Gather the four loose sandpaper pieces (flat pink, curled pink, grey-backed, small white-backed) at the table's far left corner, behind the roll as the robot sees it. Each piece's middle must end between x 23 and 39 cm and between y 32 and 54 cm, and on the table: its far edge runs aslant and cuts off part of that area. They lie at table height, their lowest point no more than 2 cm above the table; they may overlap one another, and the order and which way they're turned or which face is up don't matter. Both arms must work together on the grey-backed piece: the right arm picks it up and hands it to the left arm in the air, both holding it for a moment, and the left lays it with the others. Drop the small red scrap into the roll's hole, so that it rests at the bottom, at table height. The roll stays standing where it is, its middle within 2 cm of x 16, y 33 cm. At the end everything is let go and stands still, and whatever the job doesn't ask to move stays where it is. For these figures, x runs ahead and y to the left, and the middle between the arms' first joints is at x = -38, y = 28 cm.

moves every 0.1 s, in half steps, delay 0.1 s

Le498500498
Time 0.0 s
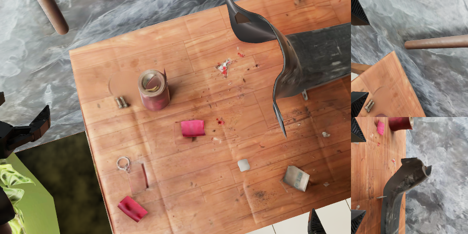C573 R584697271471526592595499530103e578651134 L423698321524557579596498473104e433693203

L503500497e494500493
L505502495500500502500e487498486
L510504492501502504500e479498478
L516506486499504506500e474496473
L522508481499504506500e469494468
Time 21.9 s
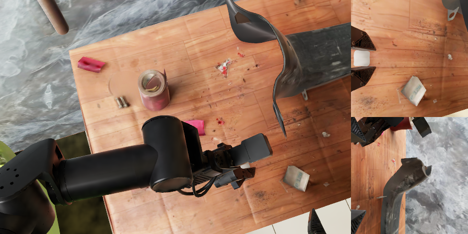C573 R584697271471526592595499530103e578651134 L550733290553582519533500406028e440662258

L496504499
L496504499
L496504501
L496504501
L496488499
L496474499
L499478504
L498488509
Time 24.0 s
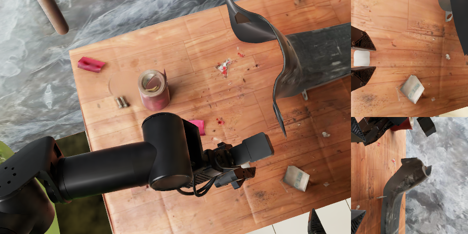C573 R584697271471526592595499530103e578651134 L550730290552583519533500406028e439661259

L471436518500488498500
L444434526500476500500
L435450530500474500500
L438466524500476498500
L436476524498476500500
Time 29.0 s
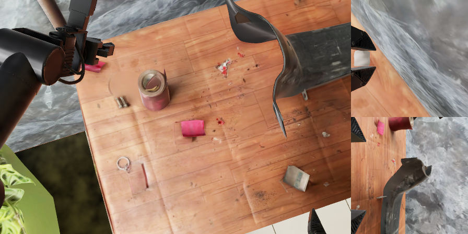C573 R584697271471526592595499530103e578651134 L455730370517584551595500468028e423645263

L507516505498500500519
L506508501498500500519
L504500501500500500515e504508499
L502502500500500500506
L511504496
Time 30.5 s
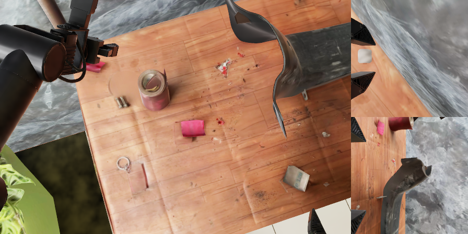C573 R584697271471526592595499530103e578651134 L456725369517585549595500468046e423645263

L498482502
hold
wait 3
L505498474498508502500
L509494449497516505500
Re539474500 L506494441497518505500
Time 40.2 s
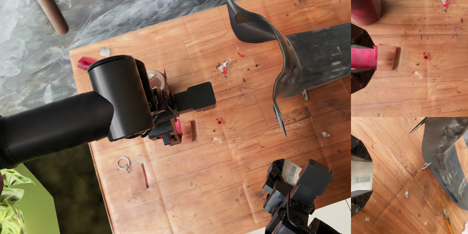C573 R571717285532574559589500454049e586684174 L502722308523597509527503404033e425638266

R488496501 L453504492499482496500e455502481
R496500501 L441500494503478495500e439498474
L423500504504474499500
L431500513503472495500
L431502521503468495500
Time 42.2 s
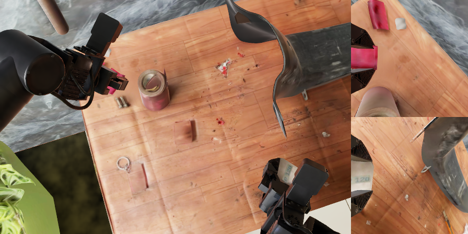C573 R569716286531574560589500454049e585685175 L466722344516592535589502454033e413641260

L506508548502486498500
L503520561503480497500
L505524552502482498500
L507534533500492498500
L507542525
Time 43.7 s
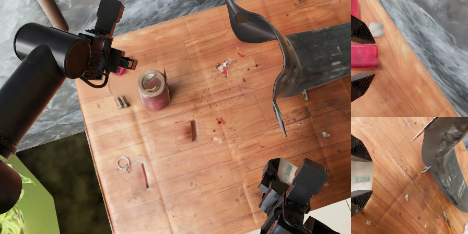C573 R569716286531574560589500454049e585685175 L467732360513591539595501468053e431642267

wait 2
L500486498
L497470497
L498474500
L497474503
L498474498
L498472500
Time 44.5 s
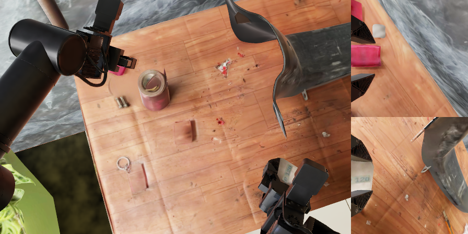C573 R569716286531574560589500454049e585685175 L467727359513591538595500468053e428641266

L498478500
L498482500
L498482500
L498482500
L498482502
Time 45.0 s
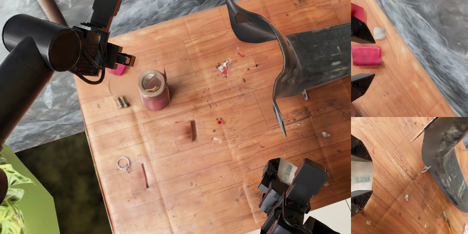C573 R569716286531574560589500454049e585685175 L467723359513591539595500468053e426640266

L498486502
L498492502
L498496500
hold
hold
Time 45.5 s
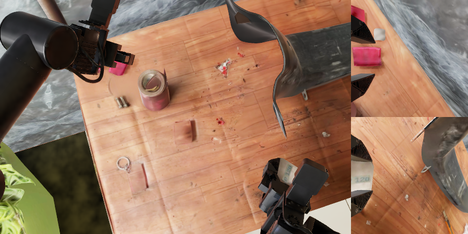C573 R569716286531574560589500454049e585685174 L466721359513591539595500468053e424639266

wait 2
R486496501502498508500 L500494490503506495500
R474492502503496516500 L501488477506512491500
R462488502505496525500 L496486460511518483500
R451486502507496531500 L495482448514524479500
R447486503507496533500 L487484441514526481505
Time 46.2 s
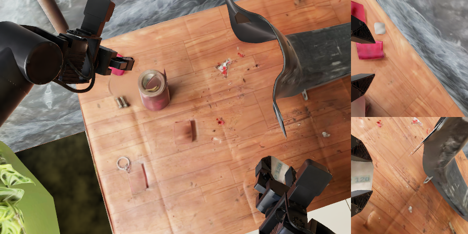C573 R562714287518576563589515457049e585684173 L468717353526587542590494457053e413641260

R446486503509496533500e516486480 L489484439514524481505
R447486501509494533500e524482480 L493482438514524479505
R442488498507492533500 L491484437514526479500
R445488500505494534500 L491484439514526481500
R445486502508494535500e509488484 L491488437512526481500
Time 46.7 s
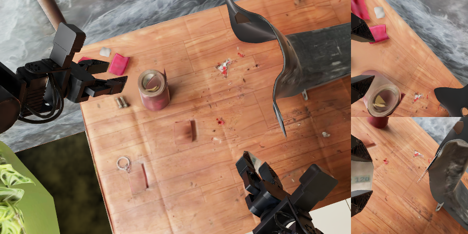C573 R546709288490571570582546465049e586682168 L468709339553572545575485435058e392642242

R449488503507496533500e515486484 L492488436512526481500
R446494497505494532500 L491488437514524481500
R441490500507492533500 L492488436514524479505e471506441
R443490500508494535500 L492490434512526479505e477508448
R445490500506494536500e507494492 L494488436512524479505
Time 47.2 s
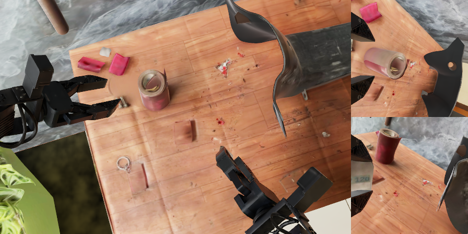C573 R531704290465557574564572475049e585680165 L468702324576553538553484417060e382641228

R443492500505494534500e512496499 L493488438512524481500
R443492500505492532500 L491488440512524481500
R441490500505492534500 L494490442512524481500
R444486506508494535500 L495490440512526481500
R442486506508494535500e499506513 L493488440512526479500
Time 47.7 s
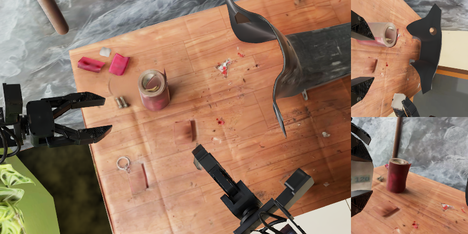C573 R515700291444537574539591484049e584680164 L468695309592532523528488405064e379642220

R442486506508494535500e504508518 L497486439512524479506
R441488502507492533500 L503488438512524479506
R441488502507494533500 L511490447512526479506
R442486504507494533500 L517494457512524481500
R442486504507494533500e495516534 L529498473508514488500
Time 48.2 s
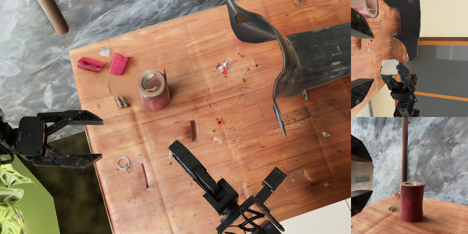C573 R500695293432511573508599493049e581683168 L468690294599512503503498400070e381647219

R450488507506494529500e504514538 L532502485
R461496500504494520500 L524500489
R470496502503496516500 L514500491
R472494502503496516500e503508526 L505504495e503510493
R476494503503496514500e510506528 L502504498e503510495
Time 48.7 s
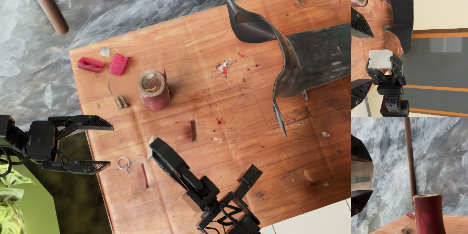C573 R490692294429492570486599498049e579687174 L473689291600509499499500400070e383650220

R480496500502496510500 L503502497
R484496501502498508500 L503502495
R490498500 L503502497
R490498500501500506500e514502517
R488496501502498508500e515502523
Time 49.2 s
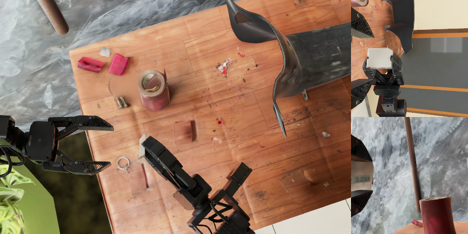C573 R486691294429485569478598500049e579688178 L473690291600509499499500400070e383651220

R483500497501496506500
R490498500501498506500
R494500499
Re508500507
Re509500506
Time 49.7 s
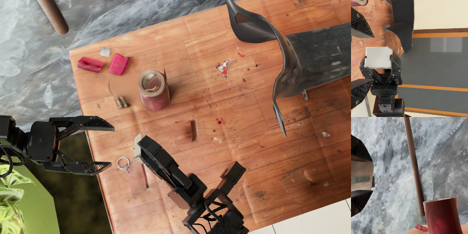C573 R484691294429481568474597500049e579689181 L474690291600509499499500400070e383651220

hold
hold
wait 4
L518502500
L533504503
L529500500
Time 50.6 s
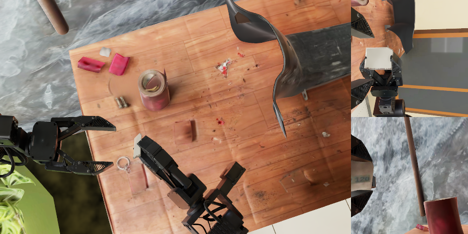C573 R484691294429481568474596500049e580689182 L475690291600509499499500400070e383652220

L525498501
L525500501
L526498498
L520498500
L518498500
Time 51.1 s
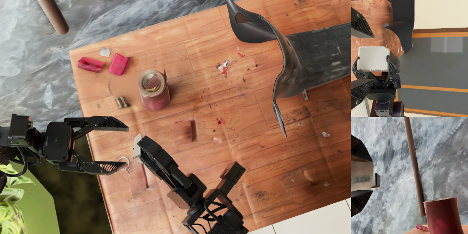C573 R484691294429481568474596500049e580689182 L481691291600509499499500400070e385653222

L516500501
L516500499
L516500499
L512498499
L506498501500500500460
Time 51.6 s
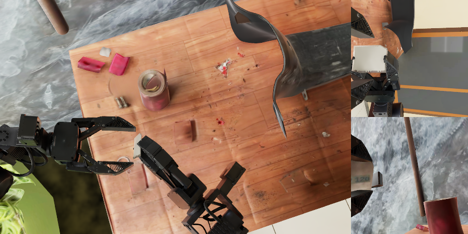C573 R484691294429481568474596500049e580689182 L485691291600509499499500400070e386654222

L504498499500500500460
L504498499500500500460
L502498500500500500460
L500498500500500500464
L500498500500500500464
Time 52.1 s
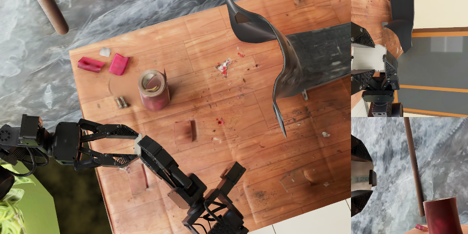C573 R484691294429481568474596500049e581689182 L486691291600509499499500400037e386654223

L500498500500500500464
L502498502
L502498502
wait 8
R500500500500500500524 L500500500500500500507
R500500500500500500524
R503500503500502500518
R505500505500502500507
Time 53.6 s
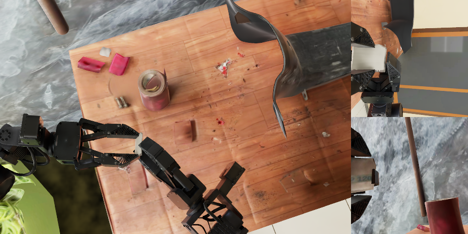C573 R483691294429480567474596500066e581689182 L486691291600509499499500400037e386654223

hold
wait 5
R519504484 L473496500
R536506466 L447494501
R529508463501492487500 L449484509495488507500
R514502470506484478500 L466476511491478514500
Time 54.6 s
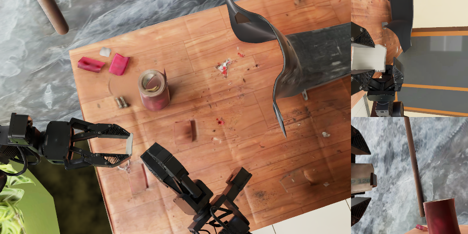C573 R487691290428481567475597501072e585686180 L480690291600509500500499400037e384652221

R508488480511480475500 L478480521490476519500
R504484483513478473500 L481492537488472521500
R503480487514476470500 L486502542491478516500
R504482491514476470500 L486508540494484511500
R505484497515478472500 L487514546494484509500
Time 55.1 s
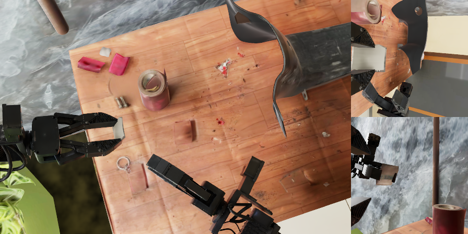C573 R488690284415494552496600505072e598682185 L475688298595524518521491403037e378642216

R506488499513478473500 L489514545496486509500
R506490501512478471496 L491514545496486509500
R508492507514478470500 L491516545494486509500
R506492511515478472500 L493514544494486509500
R507496515515478472500 L493514544496486509500
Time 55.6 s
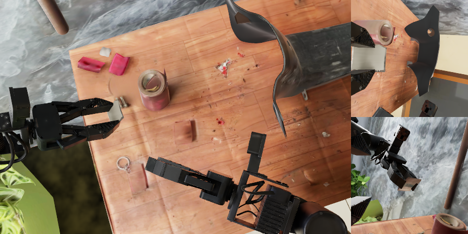C573 R490688283406514532521596518069e608676202 L472694310589535530536487408037e379642219

R507500515515476472500 L495514542496486509500
R508504519514478470500 L495516542494484509500
R509504521514478470500 L496514540493486508500
R506500517513478473500 L498512539495486507500e512518516
R508500519513478473500 L499514541496484509500e514518517
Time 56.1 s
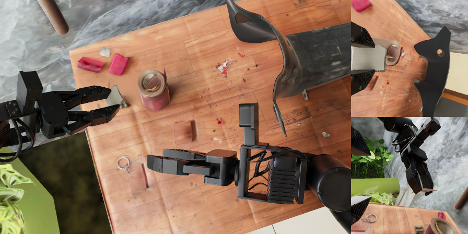C573 R491689285408536515539585534069e610670221 L470700321580545539550485415037e381643223

R508502517515478472500 L504516538494486509500
R510504520515478472500 L506516536492486510500
R513508522513476473500 L503510542494486509500
R519512531511478473495 L505516552492482512500
R524516536511480475495 L506522564491476514500
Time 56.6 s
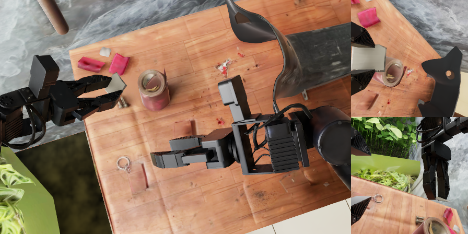C573 R495692289418558501550570552068e607662239 L469706331569556547563485424037e385647229

R518512527508488482495 L512510548494484509500
R524516528508486482500 L514504538497488507500
R535528529511478475500 L508510539496486509500
R543530540513478473500e485444552 L510512539494486509500
R543530540511480473500e489438545 L513508540494486509500
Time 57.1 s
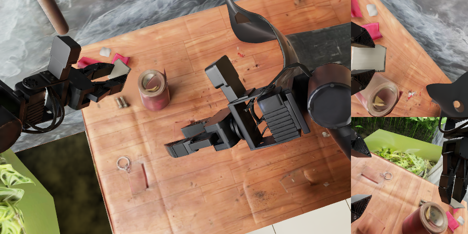C573 R503699296432573494553554566064e601654251 L470711342555565552576488436037e392650238

R537522529508488480500 L510502527497492505500
R530518524508486482500 L512502528499492504500e529514522
R539532528509480476500 L506512536495486507500e539516530
R539530530510478471495e485438536 L516514535493486508500
R541528528512476471495e487430534 L516514537492486510500
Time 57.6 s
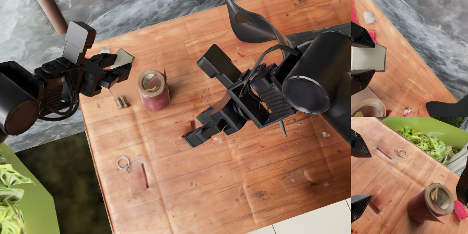C573 R513707304450586491550538578063e598644259 L471714350543572555583491446037e401652246

R546530531514476468494 L517510541494486509500
R543530530512478469500 L517510541495486507500
R538530527510478471500 L515512540493486508500
R543530530512478471500 L515514540494486509500
R541532528512478471500e472456520 L518524547492484512500
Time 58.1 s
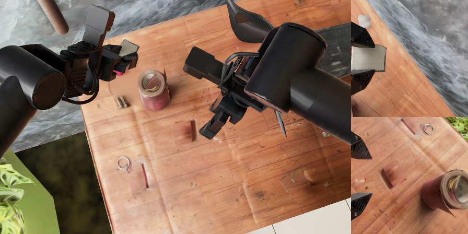C573 R524715311475597493540517590057e592631266 L473719360529578555591495458037e415652256

R538532525511478473500e469460519 L519540551490482512500
R530522518506486480500 L518528535493486508500
R526528515506488482495 L518528525498494502500
R525538519508484480495 L510540527
R519544510503490487500 L508540517
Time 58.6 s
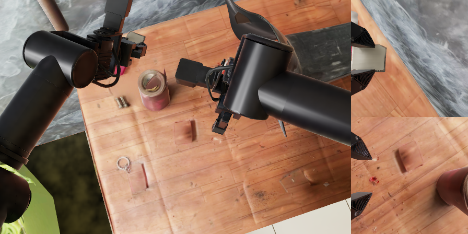C573 R531722317496600499527502596055e586626270 L476728370518583553595499468037e432650264

R511544506501498496500 L508528510
R509530502 L506512507500502502522
R503514495 L502504502500500502522
L500496502502500500517
L502498502500500500506
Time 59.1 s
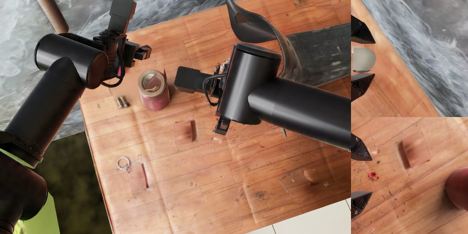C573 R533729318499600500525500597053e584628270 L477733372517583553595500468055e438649265

hold
hold
hold
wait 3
L499484496
L499468494
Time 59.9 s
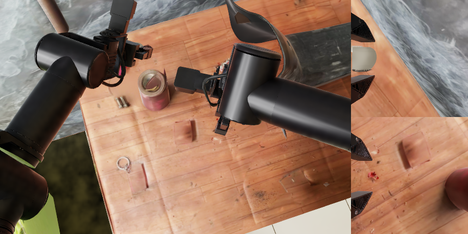C573 R533729318499600500524500597053e584628270 L477733371517583553595500468058e438649265

L496472501
L492476500
L493476497
L496474499
Re497488503 L496478499
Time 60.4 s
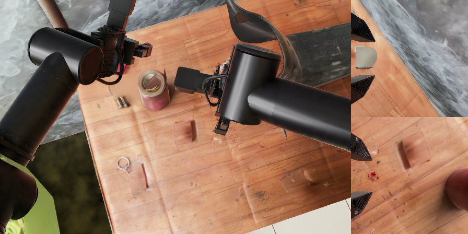C573 R533729318499600500524500597053e584628270 L477727370517583553595500468058e434648265

Re495488503 L496480499
R504494507 L494484499
R501496506 L494484501
L496484501
L496486501
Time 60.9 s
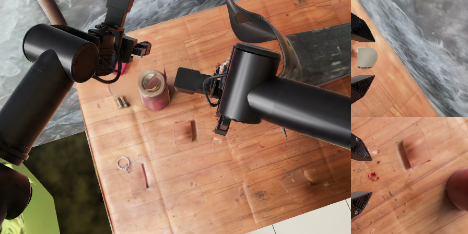C573 R533729317499600500524500597053e583626271 L476723369517583553595500468058e432648265

L496492501
L496496501
L496496501
L496498501
L496498501
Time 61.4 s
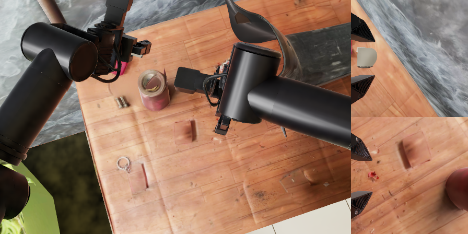C573 R533729318499600500524500597053e583626271 L476721369518583553595500468058e431648265

hold
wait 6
R500514498
R497526497
R499524494
R501520494
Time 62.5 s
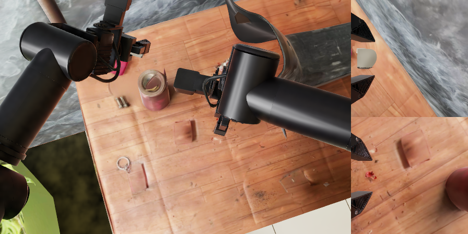C573 R533731318499600500525500597053e583628271 L476721369517583553595500468058e431648265

R502520498
R500520498
R500516498
R502510498500500498460
R502506500500500498460
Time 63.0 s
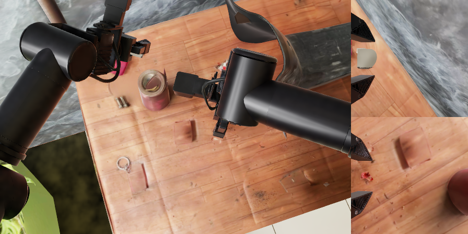C573 R533735317499600500525500597048e582630271 L476721369517583553595500468058e431648265

R502502500500498500460
R502502498500500500476
R504502499502500500489
R502502500500500500491
R502502498500500500491
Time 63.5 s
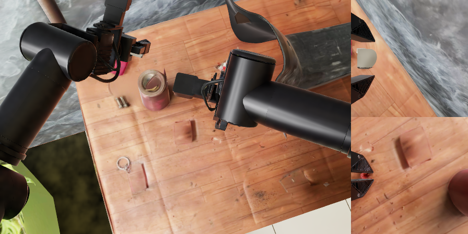C573 R533735317500600500524500597010e582630271 L476721369517583553595500468058e431648265

R502502500500500500491
hold
hold
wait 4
R502488500
R502474500
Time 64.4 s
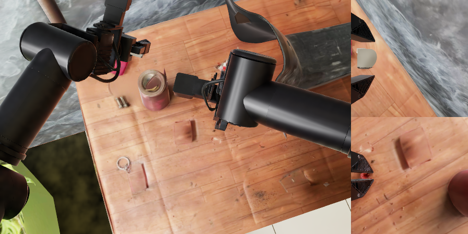C573 R533735317499600500524500597010e582630271 L476721369517583553595500468058e431648265

R498476502
R495486505
R496494501
R496496501
R496496501
R496496501
R497496503
R496496501
R496496501
R497496503
R497496503
R496496501
R496496501
R495474503500500500507 L485490489
R495454503 L473478477502500500500
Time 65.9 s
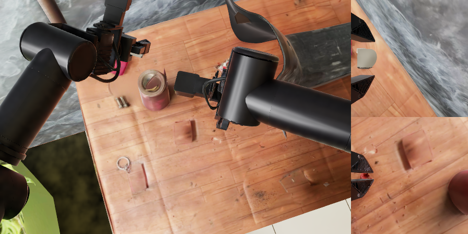C573 R533733317500600500524500597010e583628270 L476721369517583553595500468058e431648265

R478430511505508503500 L449464464
R464420514506514507500 L436456450503500497500
R441422521506522511500 L425450446
R428430526507528513500 L420452443504500499500
R417436522505530513500 L425450445
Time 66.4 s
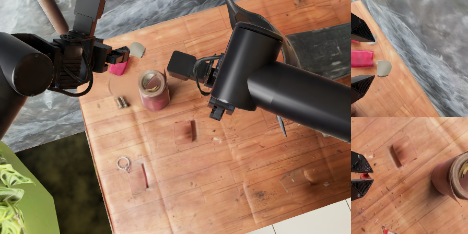C573 R526716320496600503537499593011e581624272 L463710358519581555595499468058e411650255

R420438519505530513500e449504511 L423450445504498501500
R427448514503524514500e459494509 L433456453
R449454519504520509500 L442464457
R456460516504518507500 L449468462502500500500
R467472509503512505500 L454470469
